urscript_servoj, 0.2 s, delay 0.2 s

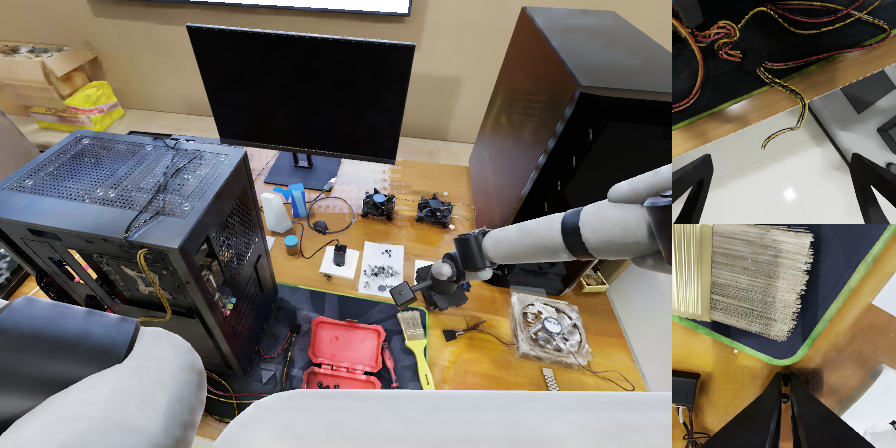R joints -57 24 -99 -65 4 16 -38, 454 -158 13, 0 0 -100, 95 32 0, 5. L joints 25 127 -49 -120 49 -36 1, 183 398 91, 42 -29 -86, -57 -82 0, 89. Torso joints 709. Base. Camera 64 57 678, 70 0 -72, 1 -100 0
servoj([-0.9984, 0.4156, -1.7291, -1.1344, 0.0745, 0.2813, -0.6609]) # right
rq_move(240) # right
servoj([0.4333, 2.2125, -0.8532, -2.1022, 0.8510, -0.6313, 0.0153]) # left
rq_move(4) # left
set_torso([0.709])
set_base([0.000, 0.000, 0.0000])

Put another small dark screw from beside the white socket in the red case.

servoj([-1.0418, 0.4386, -1.7508, -1.2062, 0.0977, 0.2960, -0.6584]) # right
rq_move(255) # right
rq_move(0) # left
set_base([0.000, 0.000, -0.0007])
